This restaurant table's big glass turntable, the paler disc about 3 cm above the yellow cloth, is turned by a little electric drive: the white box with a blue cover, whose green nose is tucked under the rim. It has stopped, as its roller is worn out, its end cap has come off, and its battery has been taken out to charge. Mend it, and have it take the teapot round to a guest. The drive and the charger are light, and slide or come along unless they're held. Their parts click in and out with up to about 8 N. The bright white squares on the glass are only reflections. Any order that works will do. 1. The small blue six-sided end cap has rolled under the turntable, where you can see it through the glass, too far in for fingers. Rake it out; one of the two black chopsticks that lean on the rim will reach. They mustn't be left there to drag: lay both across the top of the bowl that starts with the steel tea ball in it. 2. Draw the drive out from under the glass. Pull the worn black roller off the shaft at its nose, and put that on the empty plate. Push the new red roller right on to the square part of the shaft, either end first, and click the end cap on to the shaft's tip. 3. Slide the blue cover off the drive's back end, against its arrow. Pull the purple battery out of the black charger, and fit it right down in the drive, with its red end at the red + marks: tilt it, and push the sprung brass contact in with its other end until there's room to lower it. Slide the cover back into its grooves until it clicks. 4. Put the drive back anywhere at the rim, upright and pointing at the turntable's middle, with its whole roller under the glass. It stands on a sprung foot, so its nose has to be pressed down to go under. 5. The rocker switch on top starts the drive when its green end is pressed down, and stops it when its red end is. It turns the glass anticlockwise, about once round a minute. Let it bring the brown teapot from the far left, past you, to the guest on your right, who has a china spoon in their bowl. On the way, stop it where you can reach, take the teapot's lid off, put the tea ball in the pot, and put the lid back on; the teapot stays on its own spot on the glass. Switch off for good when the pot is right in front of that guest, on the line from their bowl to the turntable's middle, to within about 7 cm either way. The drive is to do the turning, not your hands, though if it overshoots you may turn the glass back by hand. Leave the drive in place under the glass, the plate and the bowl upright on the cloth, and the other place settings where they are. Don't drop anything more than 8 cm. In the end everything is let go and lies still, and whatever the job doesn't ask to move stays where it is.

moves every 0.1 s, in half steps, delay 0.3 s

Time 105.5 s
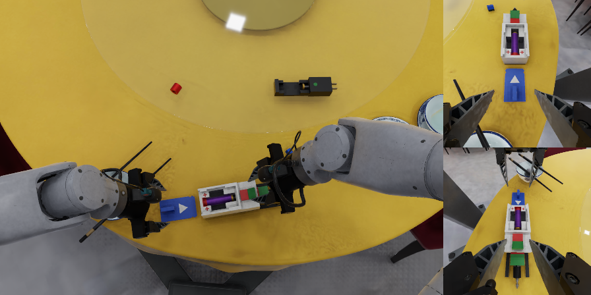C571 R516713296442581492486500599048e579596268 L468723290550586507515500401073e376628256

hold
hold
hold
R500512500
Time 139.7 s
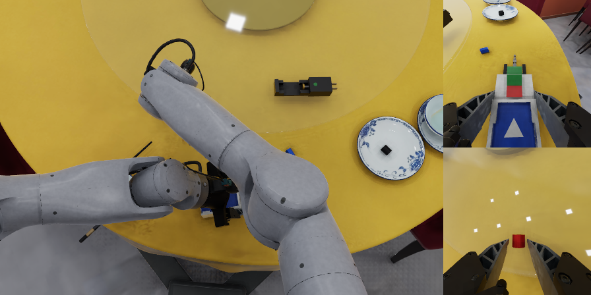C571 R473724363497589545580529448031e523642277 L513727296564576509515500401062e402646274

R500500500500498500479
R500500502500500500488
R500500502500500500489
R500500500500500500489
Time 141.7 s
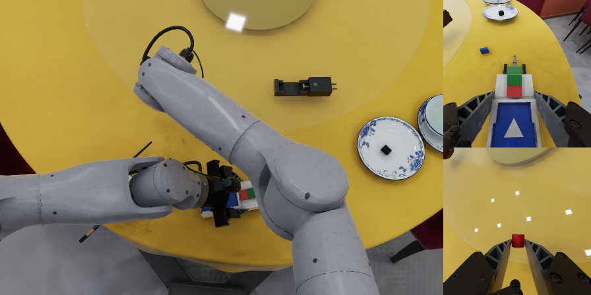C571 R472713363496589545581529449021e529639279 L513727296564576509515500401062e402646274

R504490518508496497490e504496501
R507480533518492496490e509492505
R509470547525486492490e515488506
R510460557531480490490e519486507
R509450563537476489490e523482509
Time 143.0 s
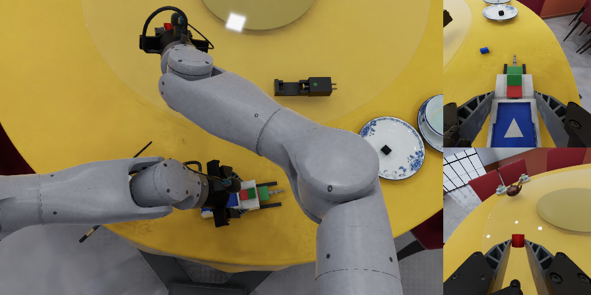C571 R470691386476553581596524513021e539630282 L513727296564576509515500401062e402646274

R514530440513436466490e544460500
R536548424507436463490e546458498
R554566406497436462490e544458494
R580576396491442461490e543458492
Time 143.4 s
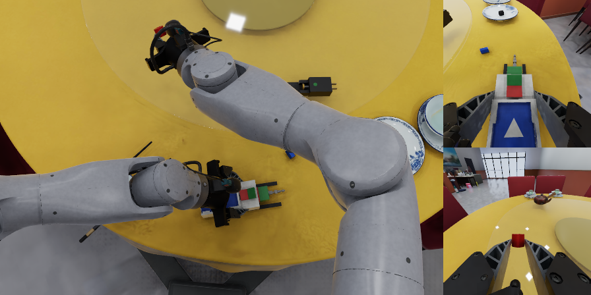C571 R467690379449546573582499557021e548623283 L513727296564576509515500401062e402646274

R601582385484446460490e543460490
R620580376478448461490e541462488
R636574374472454461490e539464487
R646562375471460464490e538466485
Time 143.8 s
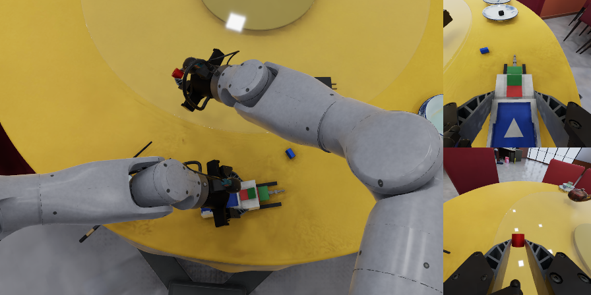C571 R478705358437564544545484588021e556615282 L513727296564576509515500401062e402646274

R648550374469464466490e534468483
R647536379470470470490e532470483
R638522388470476472490e528474484
R625512398470480476490e524478485
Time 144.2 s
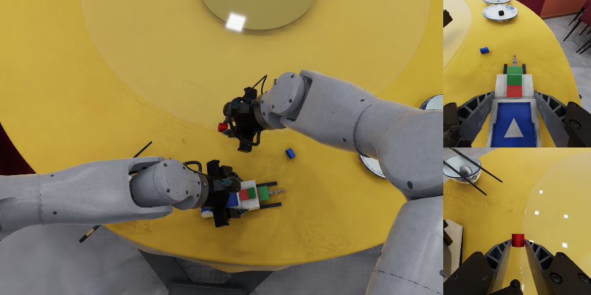C571 R505719331448585509510496599021e563608279 L513727296564576509515500401062e402646274

R605504413475484479490e520482487
R585500430479488483490e517486490
R562496449484492488490e511490492
R536496471491496493490e505494495
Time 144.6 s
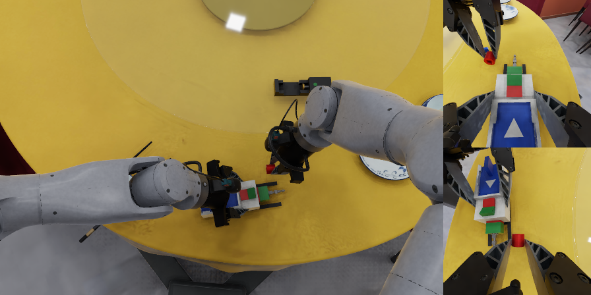C571 R531724309466592482493517598021e569603277 L513727296564576509515500401062e402646274

R514498488e502496498
R503500495
hold
hold
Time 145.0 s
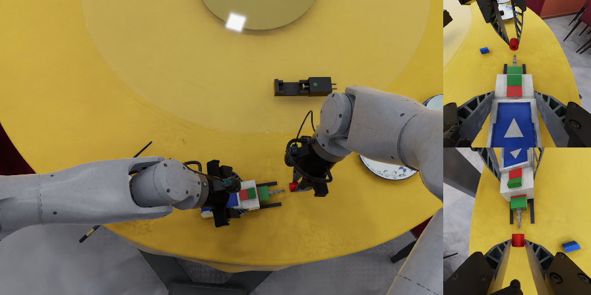C571 R542724300473592472490527596021e571602275 L513727296564576509515500401062e402646274

hold
R498510498
R494520499
R494522501
R492512501
R492506501
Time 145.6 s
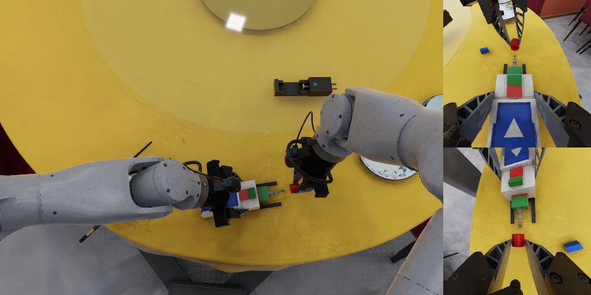C571 R542725299474592471490527596021e571602275 L513727296564576509515500401062e402646274

R486504500
R481504497
R486502498
R488502498
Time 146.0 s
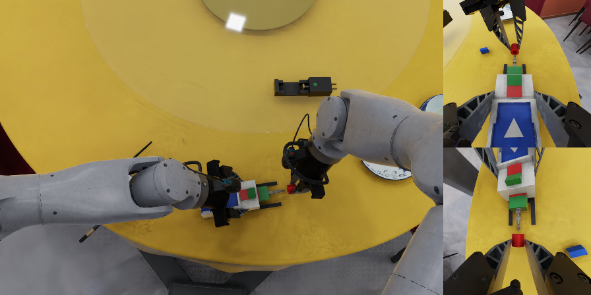C571 R541727299474592471490527596021e570604276 L513727296564576509515500401062e402646274

R486502498
R481502497
R486502498
R488502498
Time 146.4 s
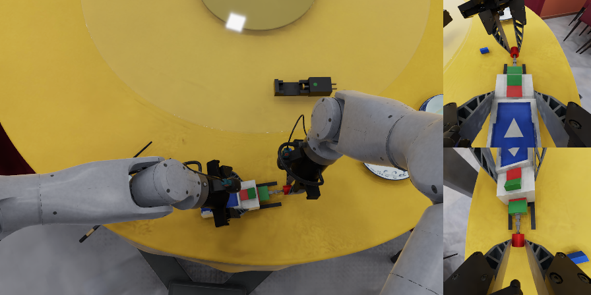C571 R538727299474592471490527596021e569604277 L513727296564576509515500401062e402646274

R488502498
R488502498
R488502500
R490502499
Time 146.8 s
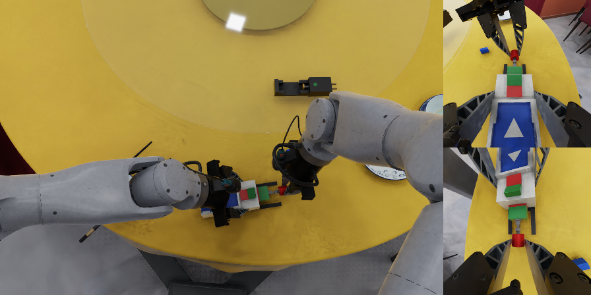C571 R536727299474592471490527596021e568604277 L513727296564576509515500401062e402646274

R492502499
R490502497
R490502497
R490502497
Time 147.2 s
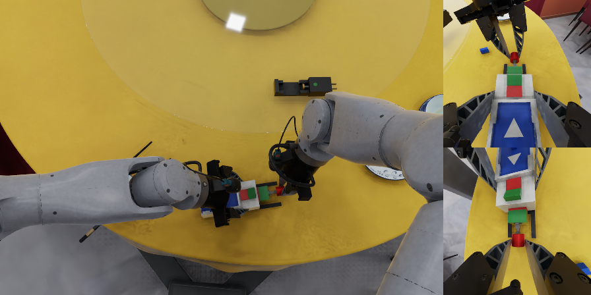C571 R534728299474592471490527596021e567604277 L513727296564576509515500401062e402646274

R490502499
R492502499
R490502499
R488500498
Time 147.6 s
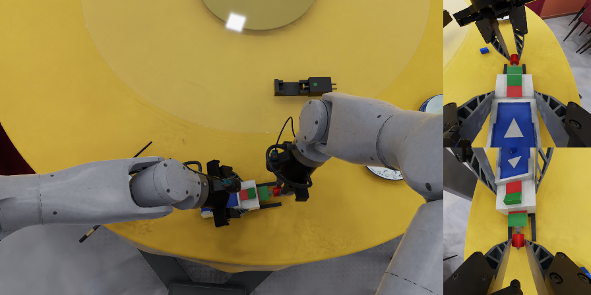C571 R533728298474592471490527596021e567604278 L513727296564576509515500401062e402646274

R486500498
R488502498
R492502499
R496502499
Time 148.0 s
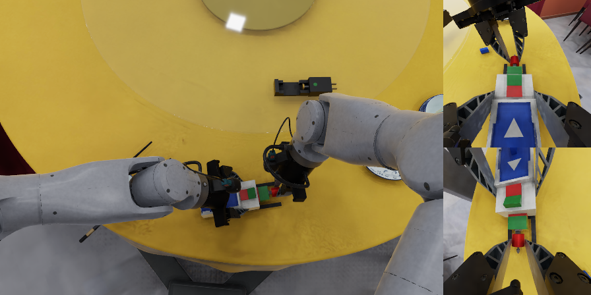C571 R532728298474592471490527596021e566604278 L513727296564576509515500401062e402646274

hold
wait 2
R498500500500500498514
R498500500500500498514
R498500500500500500511
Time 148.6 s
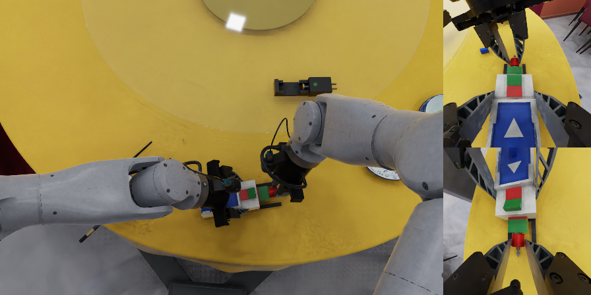C571 R530728298474592471490527596021e566604278 L513727296564576509515500401062e402646274

hold
hold
hold
hold
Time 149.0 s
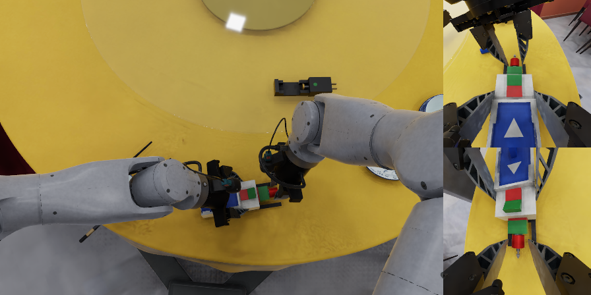C571 R530728298474592471490527596034e566604278 L513727296564576509515500401062e402646274

R504488501
R508476501
R508476501
R508476501
R508472501
R508474503
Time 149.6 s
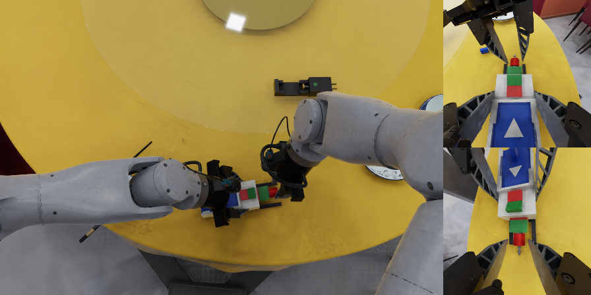C571 R531726298474592471490527596034e566602278 L513727296564576509515500401062e402646274

R508476503
R510474499
R508476501
R508474501
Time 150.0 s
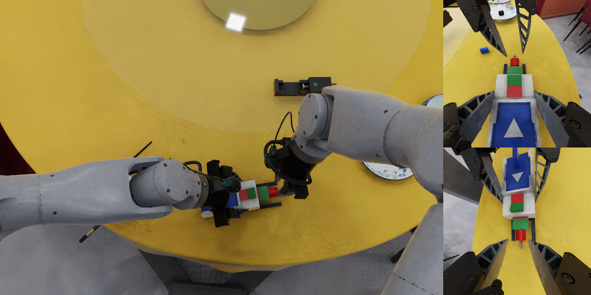C571 R532721298474592471490527596034e568599277 L513727296564576509515500401062e402646274

R508472501
R508476501
R506488501
R504496499
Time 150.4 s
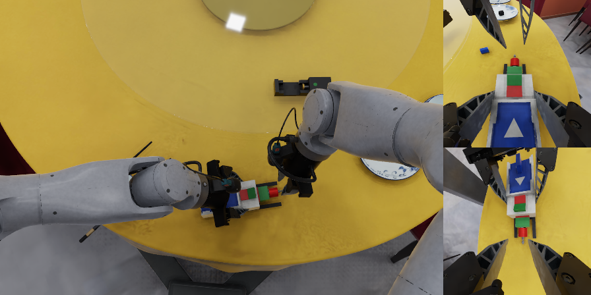C571 R533716298474592471490527596034e569595275 L513727296564576509515500401062e402646274

hold
hold
hold
hold
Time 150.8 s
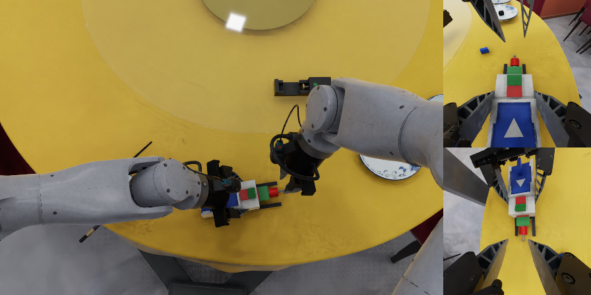C571 R534714299474592471490527596034e570594274 L513727296564576509515500401062e402646274

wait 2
R496502503500504502500e502502500
R484506512505512505500e508504497
R468512529512526511500e515510492
R459514540516538514500e523514489
R461514552518548516500e528518484
R472514560520556513500e532520481
R488514562517562510500e535522479
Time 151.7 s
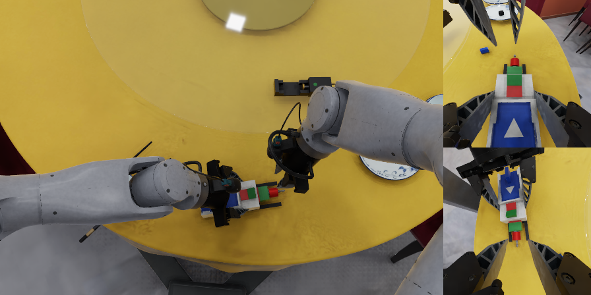C571 R529715303466592481502521598034e572595273 L513727296564576509515500401062e402646274

R508514557515566506500e535524475
R529516550512566502500e535524475
R546518538508562497500e533524473
R556520525503558494500e531522474
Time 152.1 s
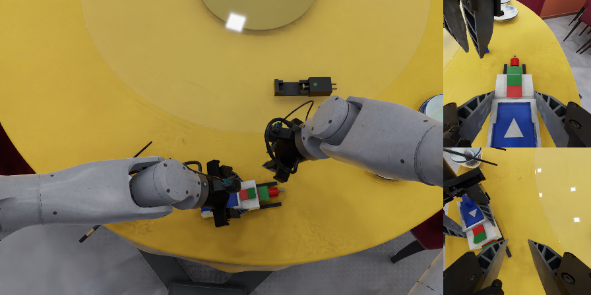C571 R525718317457590511541509591034e578598270 L513727296564576509515500401062e402646274

R556518510499552494500e527518476
R552518497497542494500e521514479
R544514494497530494500e516510484
R525508492497518496500e511508488
